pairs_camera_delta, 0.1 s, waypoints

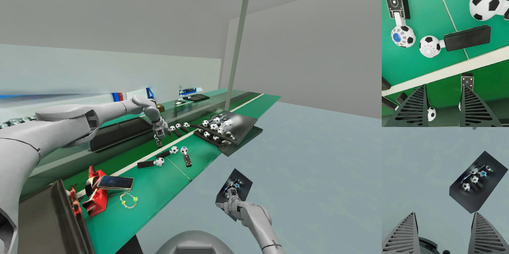R 247 549 756, -1 52 86, 100 1 1, 119. L -202 86 853, 4 56 83, -94 29 -15, 75. Base. Camera 621, 0 -87 -50

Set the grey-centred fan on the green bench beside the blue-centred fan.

R: position x=+0 y=+0 z=+0 | L: position x=-64 y=-3 z=+28 rotation rx=+5.3 ry=-6.8 rz=+2.2 grip=+2 | base forward=+0 left=+0 turn_left=+0.0
